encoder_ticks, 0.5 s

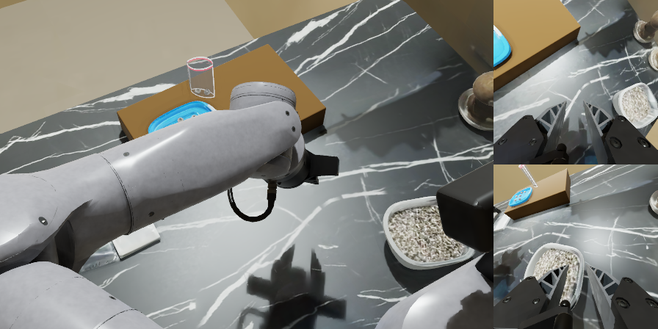R joints -5 37 -50 -132 73 10 -2, 212 -305 85, 61 24 -76, 3 -96 -28, 27. L joints 6 -62 15 -105 -133 32 42, 359 -71 124, 15 -37 -92, -60 -77 21, 27. Camera 0 216 853, 49 -26 -83, -48 -88 0
1991,2473,1478,543,2878,2159,2028,27,2116,1339,2224,849,532,2414,2529,27

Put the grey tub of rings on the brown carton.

1991,2473,1475,544,2877,2158,2027,27,2267,1117,2187,759,371,1835,2860,27
